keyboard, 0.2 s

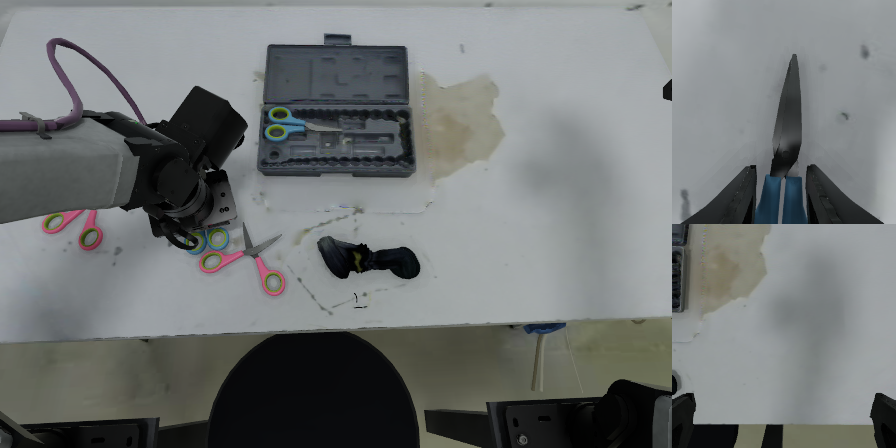R 343 256 243, -2 90 44, 100 0 4, 90. L -180 533 249, -13 96 27, 95 4 30, 25. Camera 549, 2 91 41, 100 -3 0

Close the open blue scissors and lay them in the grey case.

L> d5 r17 w2 x25
